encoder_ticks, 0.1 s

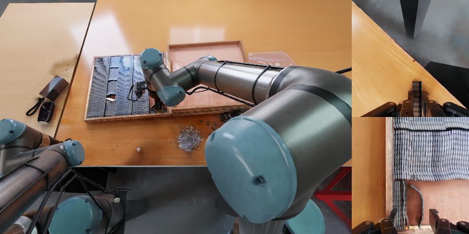R joints 120 -62 102 -129 -90 117, 453 104 40, 0 0 -100, 100 5 0, 52. L joints 104 -98 153 -144 -90 -28, 226 503 14, 0 0 -100, -67 74 0, 16. Camera 48 24 787, 42 1 -91, -1 -100 -2
3412,1338,3204,582,1027,3379,52,3233,931,3784,406,1021,1730,16

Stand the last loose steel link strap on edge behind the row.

3419,1326,3236,558,1025,3386,73,3233,916,3779,426,1021,1730,0
